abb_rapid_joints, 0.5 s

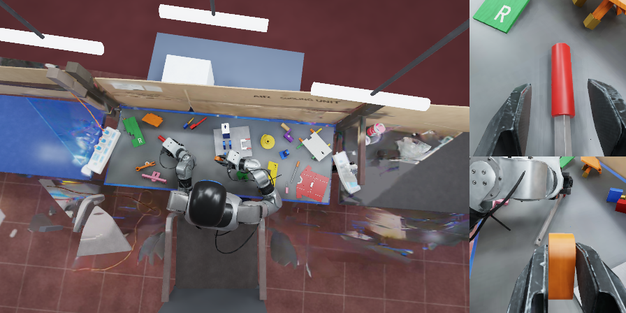R joints -19 -30 16 -37 34 49 45, 206 24 123, 10 95 -30, 98 -15 -16, 17. L joints -8 1 11 -29 -28 44 71, 254 292 36, 40 78 -49, 88 -48 -4, 39. Camera 55 -72 1270, 15 2 -99, 15 -99 0
T_ROB_R: MoveAbsJ [-18.9,-30.5,15.9,-36.8,33.9,48.6,45.0], vmax, fine, tool0;
T_ROB_R: g_MoveTo 16.8;
T_ROB_L: MoveAbsJ [-7.9,1.0,10.5,-29.2,-28.2,44.4,70.8], vmax, fine, tool0;
T_ROB_L: g_MoveTo 38.8;

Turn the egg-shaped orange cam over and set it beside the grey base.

T_ROB_R: MoveAbsJ [-33.2,-32.5,35.9,-34.1,23.1,50.9,47.9], vmax, fine, tool0;
T_ROB_R: g_MoveTo 0.0;
T_ROB_L: MoveAbsJ [-8.2,1.0,10.1,-29.0,-28.1,44.2,70.6], vmax, fine, tool0;
T_ROB_L: g_MoveTo 38.6;
